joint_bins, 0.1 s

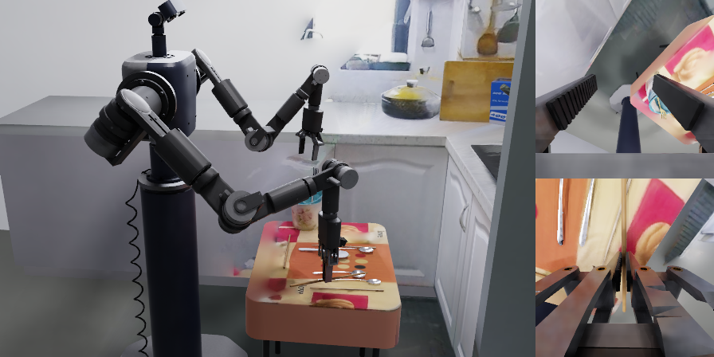R joints -42 76 51 -71 38 104 6, 534 -238 64, 0 0 -100, 42 -91 0, 6. L joints -130 -106 88 -102 23 146 -31, 446 412 221, -9 1 -100, 65 -75 -7, 74. Camera 521 -1772 926, -10 93 -34, 99 11 0

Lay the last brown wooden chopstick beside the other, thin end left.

128 134 121 125 128 129 120 0 128 128 128 128 128 128 128 251
